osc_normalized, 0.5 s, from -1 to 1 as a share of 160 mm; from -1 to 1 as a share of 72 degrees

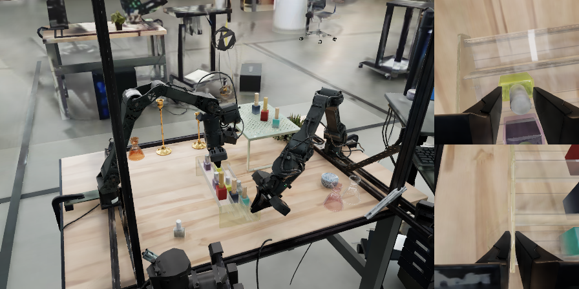R -250 38 54, 6 70 -71, 100 -9 0, 4. L 9 62 81, -4 -13 -99, -98 21 1, 29. Camera -1062 483 789, 82 -32 -48, -37 -93 0

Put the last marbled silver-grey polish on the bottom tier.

[0.000, 0.000, 0.000, 0.000, 0.000, 0.000, 1.00, -0.005, 0.018, 0.156, 0.001, 0.000, 0.006, -0.13]
